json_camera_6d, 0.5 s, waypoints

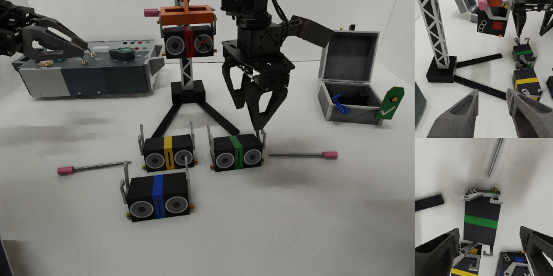R 66 -42 403, 5 82 57, 28 54 -79, 67. L -226 -157 438, 93 19 33, 15 60 -78, 29. Camera 315, -2 -79 -61
{"right": {"position": [0.066, -0.042, 0.403], "rotation": [0.959, -0.199, 0.201, 0.279, 0.540, -0.794], "gripper": 0.067}, "left": {"position": [-0.226, -0.157, 0.438], "rotation": [0.344, -0.776, -0.529, 0.154, 0.602, -0.783], "gripper": 0.029}}

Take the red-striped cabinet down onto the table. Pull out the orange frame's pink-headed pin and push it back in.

{"right": {"position": [0.076, -0.073, 0.405], "rotation": [0.529, -0.689, 0.496, 0.831, 0.539, -0.139], "gripper": 0.067}, "left": {"position": [-0.226, -0.156, 0.438], "rotation": [0.344, -0.776, -0.529, 0.154, 0.602, -0.783], "gripper": 0.030}}
